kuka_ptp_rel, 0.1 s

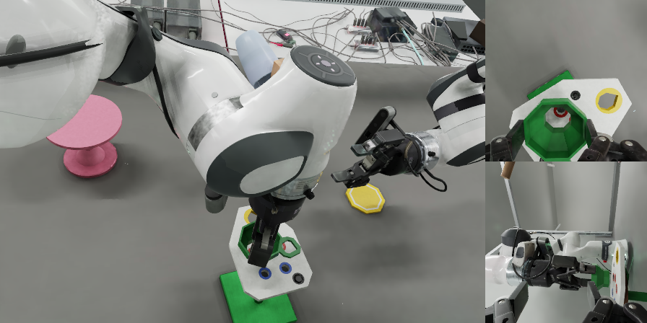R joints 54 26 -38 -140 101 66 -69, 315 -130 256, -31 93 18, -4 18 -98, 68. L joints -30 -1 -37 -130 -1 130 -137, 189 45 218, 0 0 -100, 94 -33 0, 68. Camera -116 197 787, 63 -19 -75, -13 -98 14

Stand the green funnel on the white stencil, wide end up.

R: GRIP(67.9)
L: PTP_REL {A1 0.00, A2 0.08, A3 0.01, A4 0.07, A5 0.02, A6 -0.02, A7 -0.02}
L: GRIP(28.1)
